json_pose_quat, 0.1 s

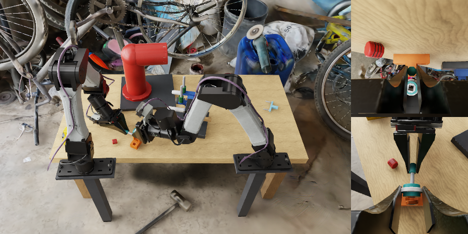R 162 151 474, 46 84 -28, 88 -48 -1, 33. L 194 207 439, -26 -43 -86, 87 -50 -1, 14. Camera -578 26 1402, 66 -3 -75, -4 -100 0
{"right": {"position": [0.162, 0.151, 0.474], "rotation": [0.309, -0.691, -0.406, -0.512], "gripper": 0.033}, "left": {"position": [0.194, 0.207, 0.439], "rotation": [0.125, 0.836, 0.484, -0.228], "gripper": 0.014}}

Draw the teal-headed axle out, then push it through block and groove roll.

{"right": {"position": [0.162, 0.151, 0.466], "rotation": [0.312, -0.689, -0.408, -0.512], "gripper": 0.000}, "left": {"gripper": 0.000}}
